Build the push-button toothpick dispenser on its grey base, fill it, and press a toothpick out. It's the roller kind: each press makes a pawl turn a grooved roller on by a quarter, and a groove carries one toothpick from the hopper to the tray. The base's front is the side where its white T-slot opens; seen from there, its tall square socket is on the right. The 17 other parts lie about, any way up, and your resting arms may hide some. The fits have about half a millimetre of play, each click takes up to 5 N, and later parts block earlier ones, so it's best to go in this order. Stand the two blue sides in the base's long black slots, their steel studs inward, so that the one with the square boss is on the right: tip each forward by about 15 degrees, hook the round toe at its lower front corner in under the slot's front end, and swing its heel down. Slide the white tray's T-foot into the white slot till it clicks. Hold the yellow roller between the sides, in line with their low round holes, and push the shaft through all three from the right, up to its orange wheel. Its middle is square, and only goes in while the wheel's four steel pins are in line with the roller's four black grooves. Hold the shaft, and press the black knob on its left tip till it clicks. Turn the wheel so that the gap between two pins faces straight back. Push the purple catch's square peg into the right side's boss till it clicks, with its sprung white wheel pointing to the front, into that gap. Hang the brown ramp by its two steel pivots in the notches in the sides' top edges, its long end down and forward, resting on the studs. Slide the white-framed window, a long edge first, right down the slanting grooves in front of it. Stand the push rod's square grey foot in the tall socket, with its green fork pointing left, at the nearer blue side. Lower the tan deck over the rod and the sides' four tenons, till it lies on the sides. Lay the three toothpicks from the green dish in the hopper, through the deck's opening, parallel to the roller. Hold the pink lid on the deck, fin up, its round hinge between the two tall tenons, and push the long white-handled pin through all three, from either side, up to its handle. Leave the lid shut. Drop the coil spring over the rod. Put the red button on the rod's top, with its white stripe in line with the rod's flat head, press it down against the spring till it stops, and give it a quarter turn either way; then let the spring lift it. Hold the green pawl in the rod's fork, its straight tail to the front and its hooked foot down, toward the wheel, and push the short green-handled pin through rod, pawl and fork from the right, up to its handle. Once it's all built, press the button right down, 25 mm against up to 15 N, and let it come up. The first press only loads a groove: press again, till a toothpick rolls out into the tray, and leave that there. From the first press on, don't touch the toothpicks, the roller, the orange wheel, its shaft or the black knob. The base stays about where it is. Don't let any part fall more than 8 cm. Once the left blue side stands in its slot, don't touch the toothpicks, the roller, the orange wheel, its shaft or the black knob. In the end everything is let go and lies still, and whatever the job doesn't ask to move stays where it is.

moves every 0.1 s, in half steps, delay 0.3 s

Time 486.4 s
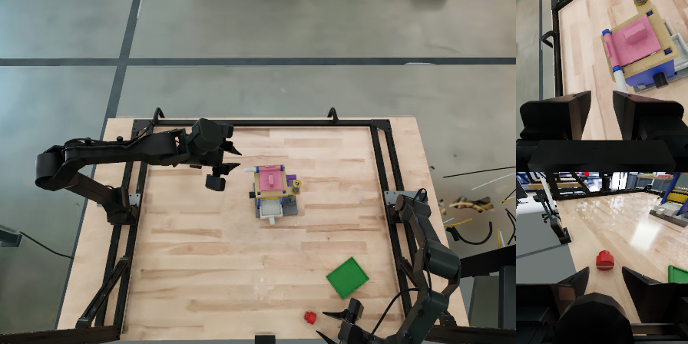C565 R552750244421549537542499591049 L493705355567569529487549414023

R490506505
R491506504
R493506504
R495504505
R493504504499498502500
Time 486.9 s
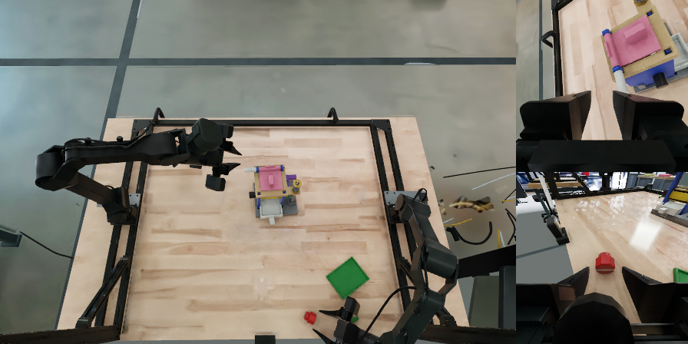C565 R550751245421549537542500591049 L493705355567569529487549414023

R492506506
R493504504
R491504504
R494502500
R495502503
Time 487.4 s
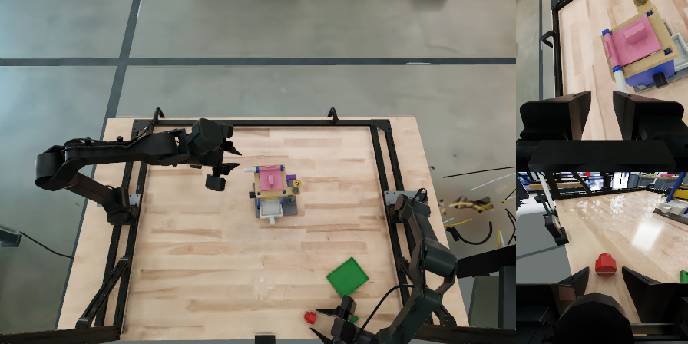C565 R548753246420549536541500591049 L493705355567569529487549414023

R493504504
R495506505
R498502501
hold
R500500500502500501460
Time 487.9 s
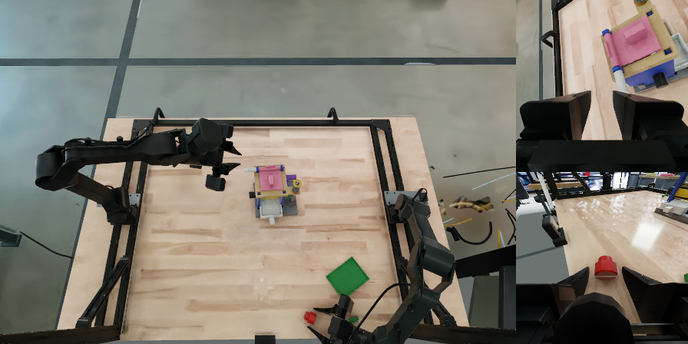C565 R546753247420549536541500591049 L493705355567569529487549414023

R500500500500500500460
R500500500500500500463
R500500500500500500469
R500500500500500500469
R500502500500500500469
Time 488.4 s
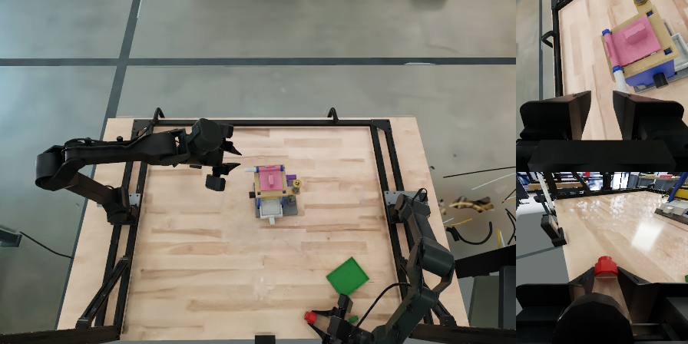C565 R546754247420549536541500591032 L493705355567569529487549414023

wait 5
R499488502
R499476502
R500476500
R498478508498504491490
R494478513497506480490
R493476517495506476490
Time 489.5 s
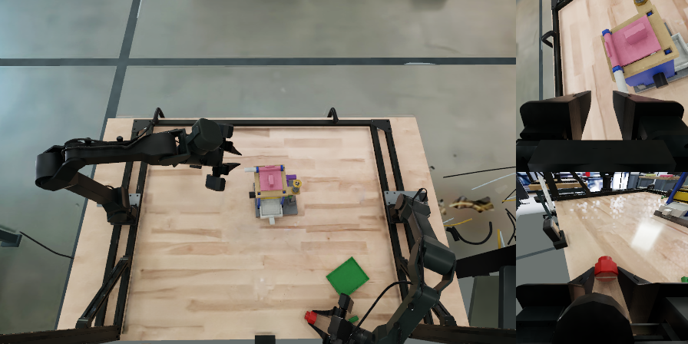C565 R546752247420549536541500591032 L493705355567569529487549414023

R497486510496502486490
R496492513495504482490
R494492521493508473490
R489488524489512466490
R490492526489512466490
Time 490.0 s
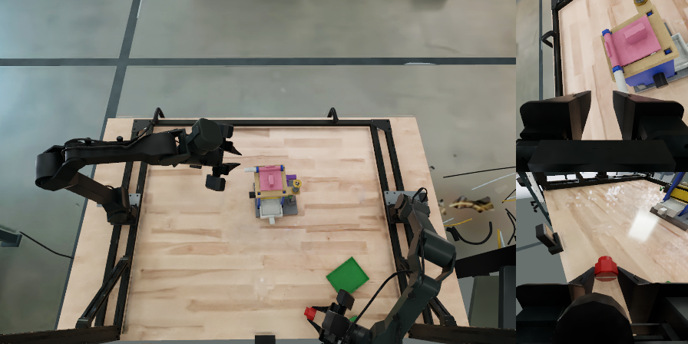C565 R545747250429560537545497589032 L493705355567569529487549414023

R493494523485512466490
R493494525484512468490
R491494523484512468490
R491496524484512468490
R491498523482514470490
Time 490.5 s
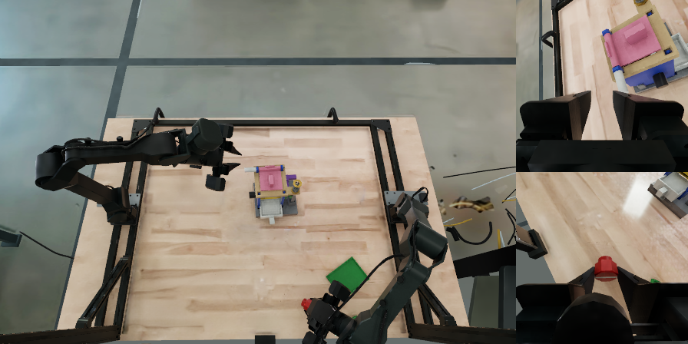C565 R544745255451579537552492585032 L493705355567569529487549414023

R493500523481516472490
R494500521479516473490
R493500523479514473490
R491500523476514474490
R494500521476516474490
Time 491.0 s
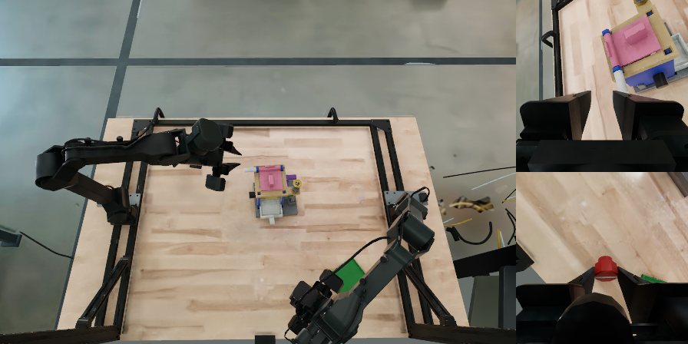C565 R542744261479594528560489579032 L493705355567569529487549414023

R494502521476516476490
R492502521475516478490
R492502521473516480490
R495502519474516480490
R496502513483510487490
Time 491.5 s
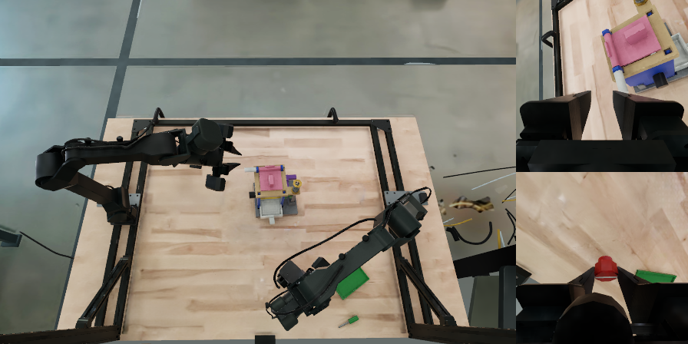C565 R540744267506600508570491571032 L493705355567569529487549414023

R495504511484508489490
R495504511482510491490
R496504513480512488490
R498502508490506493490
R496502507491506495490
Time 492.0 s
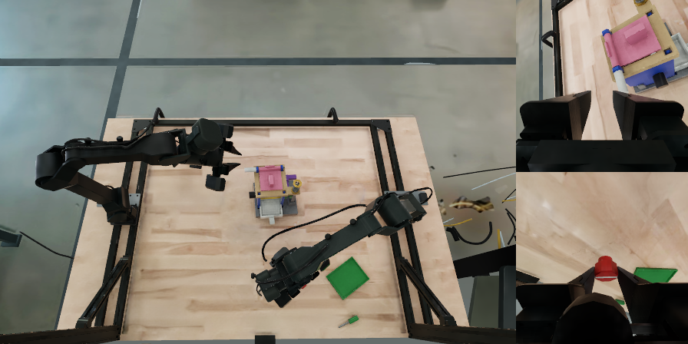C565 R539745271518598489577493564032 L493705355567569529487549414023

R498504508489506495490
R497506512487508494490
R496504507487508494490
R498502508489506495490
R496504507490504497490
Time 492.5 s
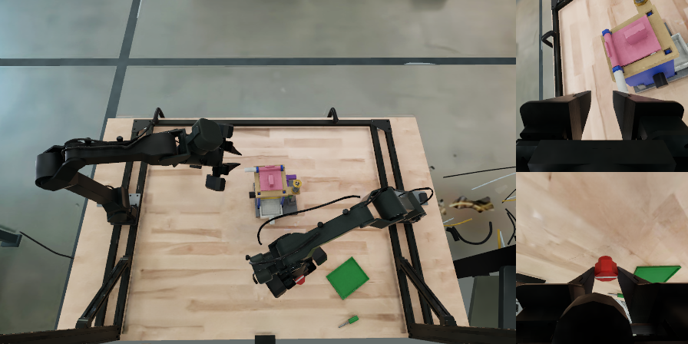C565 R538745273523595477581495559032 L493705355567569529487549414023

R498508506492504498490
R499508504492504498490
R498508506493504496490
R496506505492504498490
R496506505492504498490
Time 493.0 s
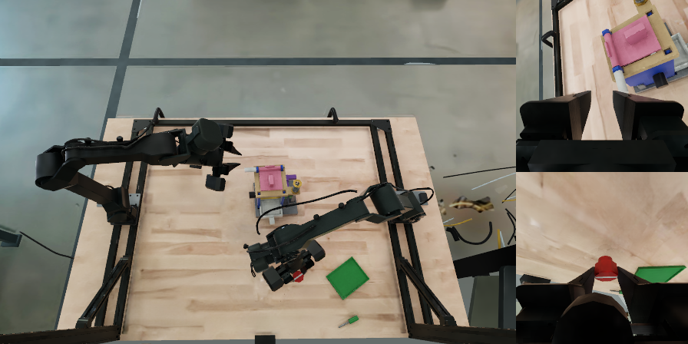C565 R537747274525591467584497555032 L493705355567569529487549414023

R496508505492504498490
R498508506493504496490
R499508504497504497490
hold
hold
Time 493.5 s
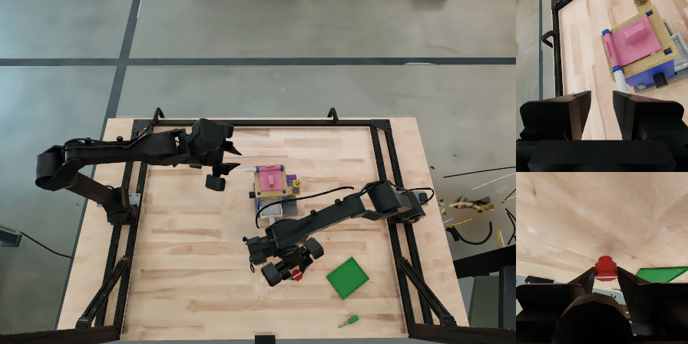C565 R536748276525588460586499552032 L493705355567569529487549414023

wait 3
R499506502
R497510503
R498514501
R500514500
R500510500
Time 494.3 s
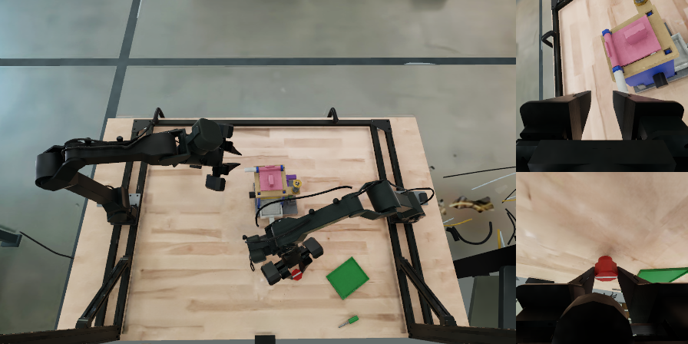C565 R536749276526587459586499551032 L493705355567569529487549414023

hold
R500500500500500500514
R498498499500500500514
R500500500500500500513
hold
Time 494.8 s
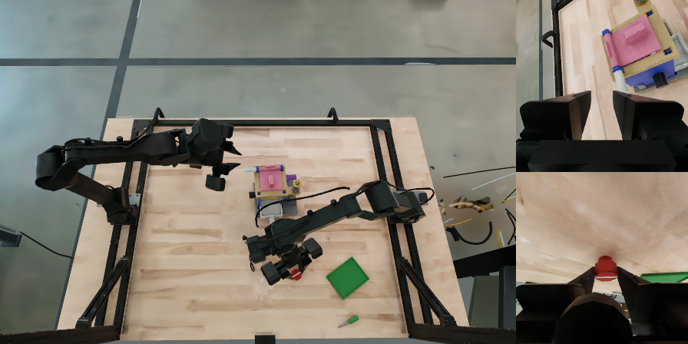C565 R536752276526587459586499551032 L493705355567569529487549414023

hold
hold
hold
R496490505
R493480510
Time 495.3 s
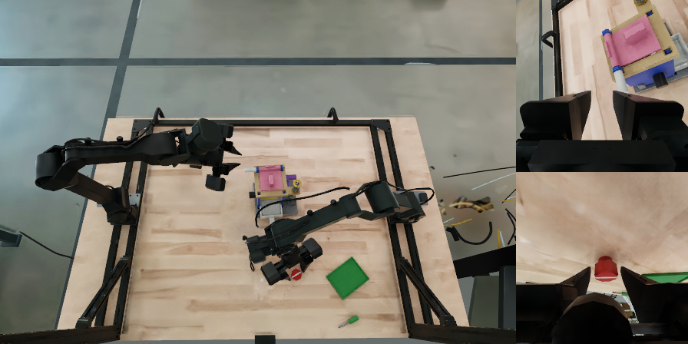C565 R536752276526587459586499551045 L493705355567569529487549414023

R492472512
R494472513
R495476511
R496488507
hold
hold
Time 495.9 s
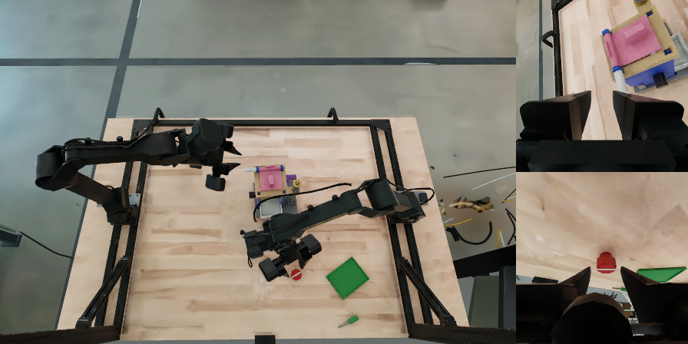C565 R535747278525587458586499550045 L493705355567569529487549414023

hold
R502490501508492509500
R503478503516486517500
R503478503514486516500
R506484500514486516500
R509486498517482520500
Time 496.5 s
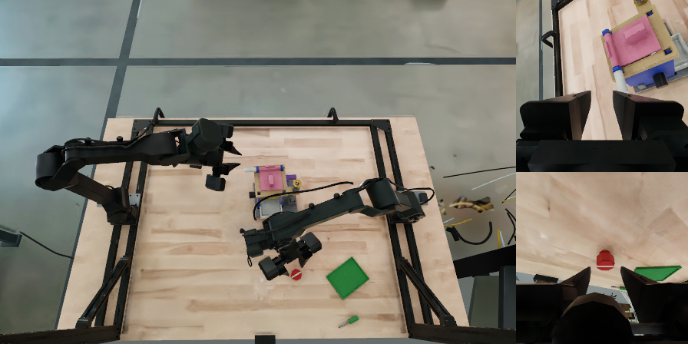C565 R535744279524589462585500553045 L493705355567569529487549414023

R507488498522478525500
R506490500521478527500
R506494500521480527500
R506494500521480527500
R507496498519480526500
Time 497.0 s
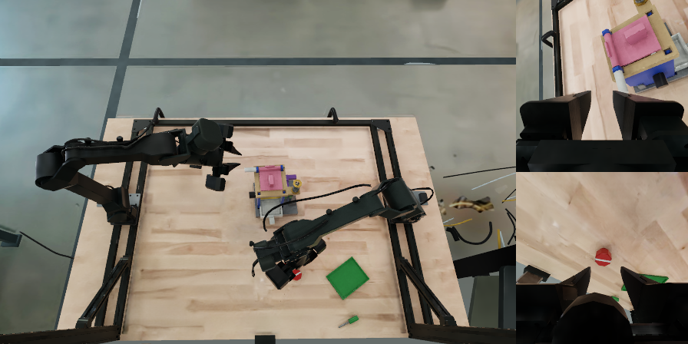C565 R536740279512597479574505567045 L493705355567569529487549414023

R507498498519480526500
R507500496519480526500
R505498497521480527500
R507502496519482528500
R507502496519482528500
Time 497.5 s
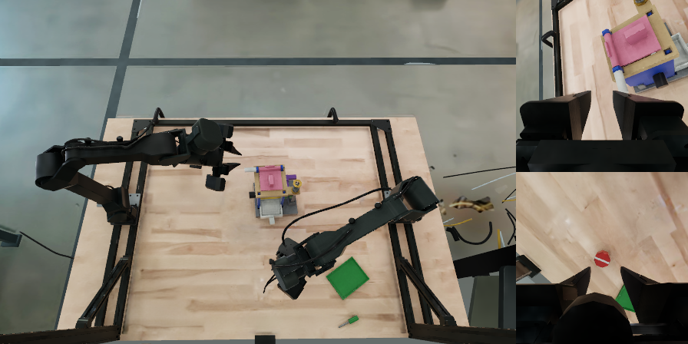C565 R538739278493600495560508579045 L493705355567569529487549414023

R507506498519484528500
R505506495518484530500
R505510495518486530505
R505510495516486530505
R503506497511492520500
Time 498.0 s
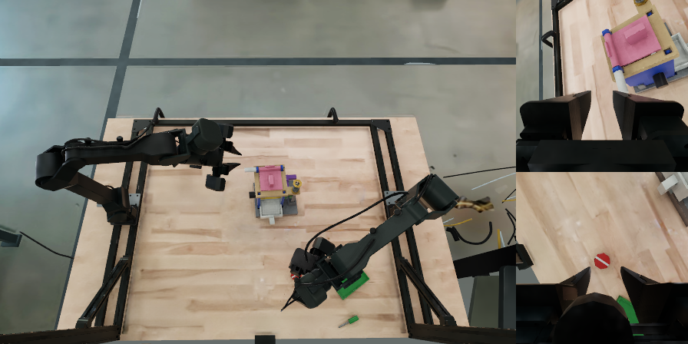C565 R540740277466594509542506590045 L493705355567569529487549414023

R502508499508494515500
R502508499508494515500
R502510499508494517500
R502508499508494515500
R502504499504498509500
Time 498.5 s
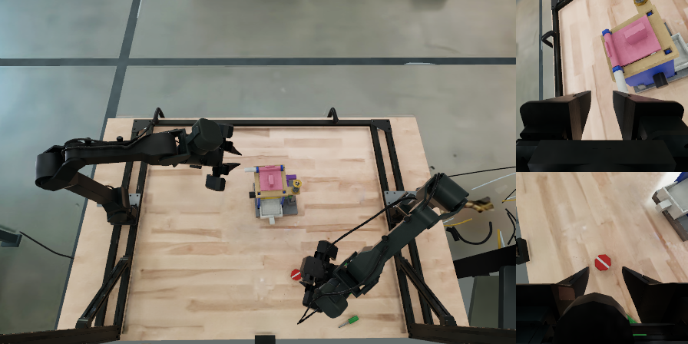C565 R541742276448584515532503595049 L493705355567569529487549414023

R500504500504498507500
R498508499504498507500
R498512501504498507500
R500512500504498507500
R500510500504500507500
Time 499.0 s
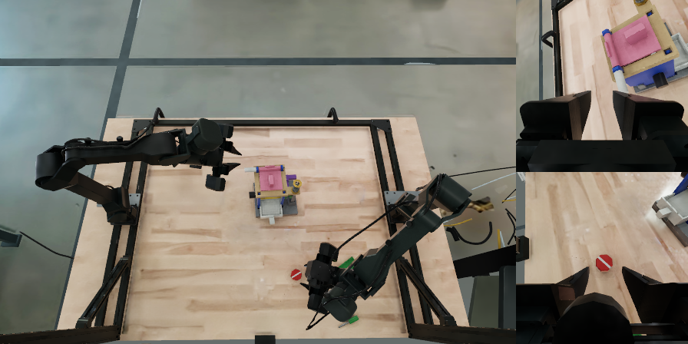C565 R541744276439577517528502596049 L493705355567569529487549414023

R498510499504500507500
R498510499504498509500
R498510501505498510500
R501508502503500505500
hold
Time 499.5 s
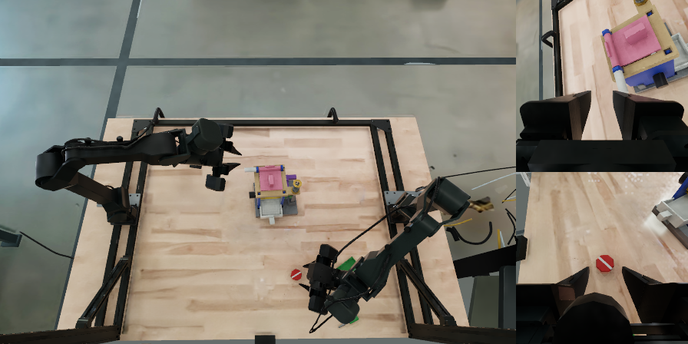C565 R540746276434573518527501596049 L493705355567569529487549414023

hold
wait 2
R496504501
R493508502
R491508502
R492506500
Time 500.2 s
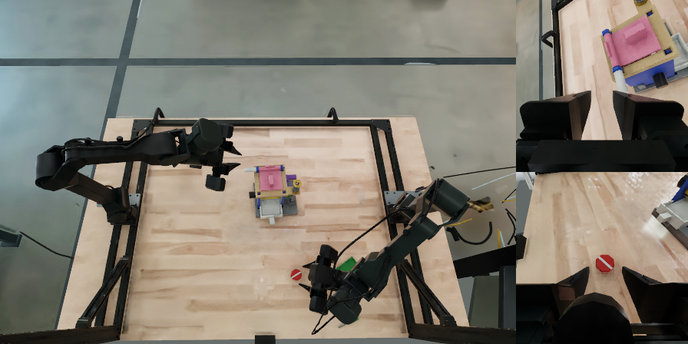C565 R540748276431570519526500596049 L493705355567569529487549414023

R492506500
R492506500
R494506500
R494506500
R494506500
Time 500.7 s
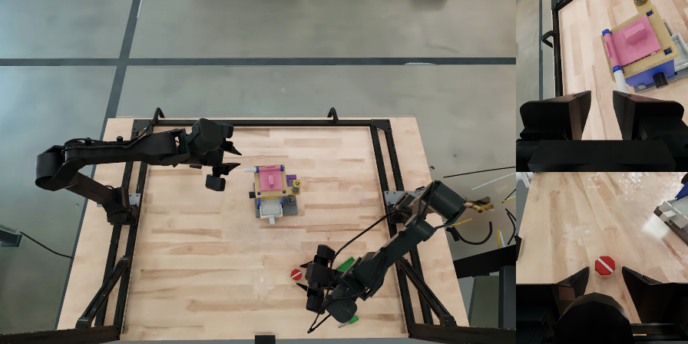C565 R539749276431570519527500596049 L493705355567569529487549414023

R491508502
R491506502
R494504500
R494506500
R494506500
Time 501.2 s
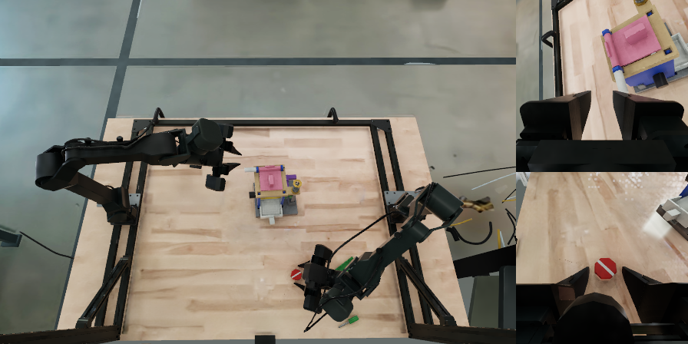C565 R537751277431570519527500596049 L493705355567569529487549414023

R496504501
hold
R501500498502500501460
R500498500502500501460
R500498500500500500463
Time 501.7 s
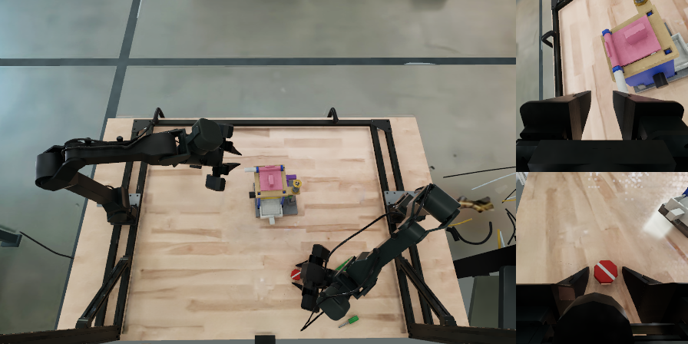C565 R535753277431570519527500596049 L493705355567569529487549414023

R500500500500500500469
R501500498500500500469
R500500500500500500469
hold
hold
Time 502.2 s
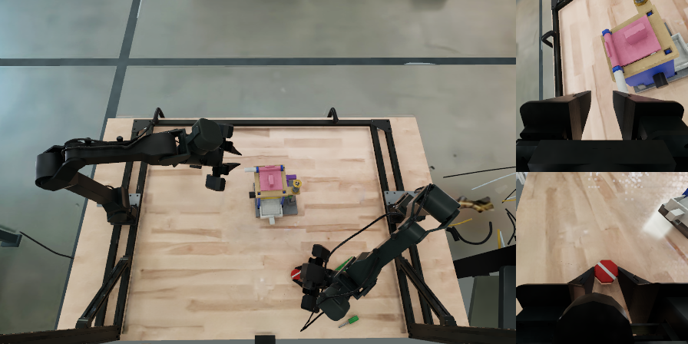C565 R535753277431570519527500596032 L493705355567569529487549414023

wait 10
R500488500
R500476500
R500476500
R500488500
hold
hold
hold
hold
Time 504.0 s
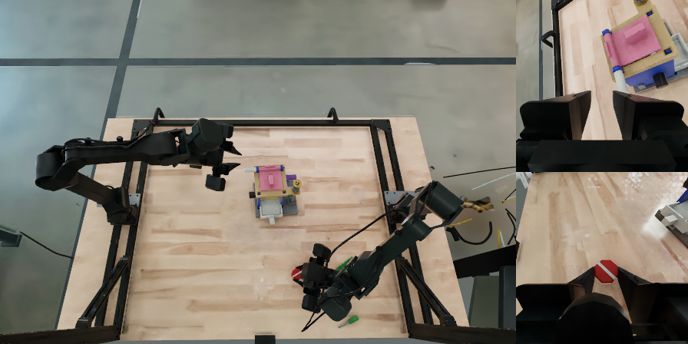C565 R536749277431570519527499596032 L493705355567569529487549414023

hold
R493492509
R477466529500508500490
R462436560500516500490
R451404590500522500490
R453380620500526500490
R469362645501528498490
R492358660501530498490
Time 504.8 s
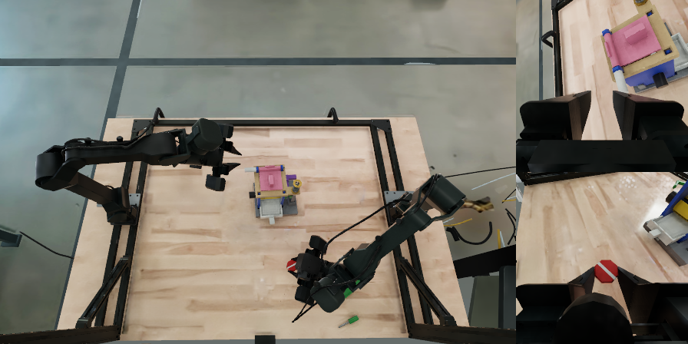C565 R530740285433570524534500594032 L493705355567569529487549414023

R517362659500530500490
R537374646500528500490
R552392625500524500490
R551418591500518500490
R535454554501512498490
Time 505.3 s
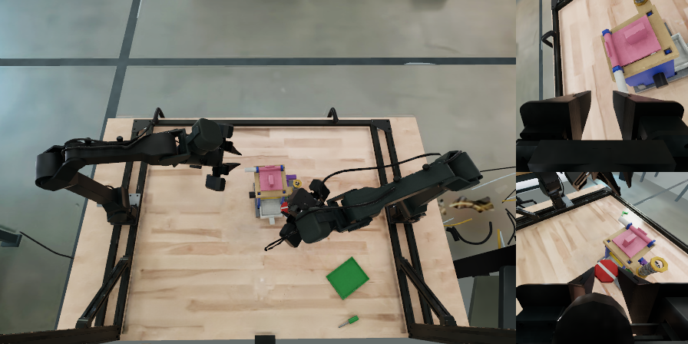C565 R525709317440570539554500584032 L493705355567569529487549414023

R515482521
R503498503
hold
hold
hold
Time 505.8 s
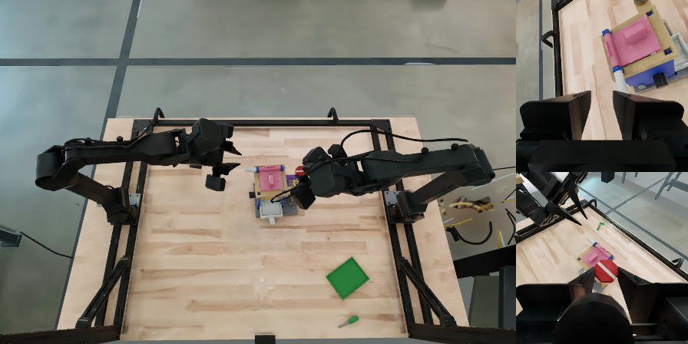C565 R534691337447570547566499575032 L493705355567569529487549414023

hold
R498524499
R496566501
R498580499
R500546500
R501512498
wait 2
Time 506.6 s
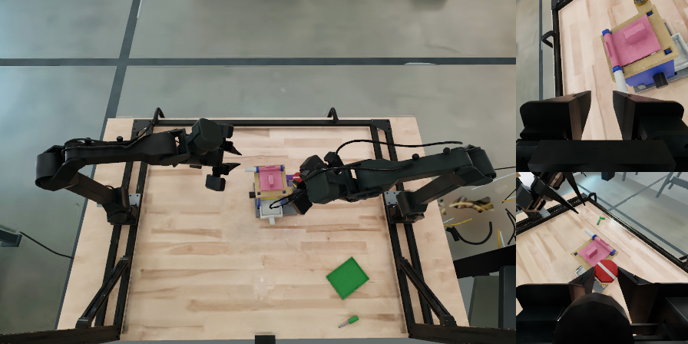C565 R534702337447570547566499575032 L493705355567569529487549414023

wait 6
R499502502
R498506499
R498510499
R498510499502500501490
R500510500
R499510502
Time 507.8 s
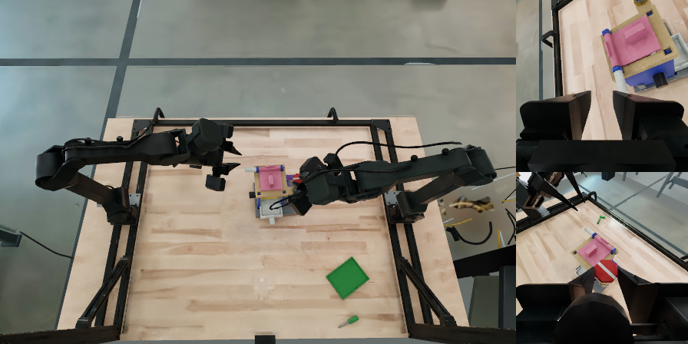C565 R534703337447570547566499576032 L493705355567569529487549414023

R500512500
R500510500
R500512500
R500512500
R500512500
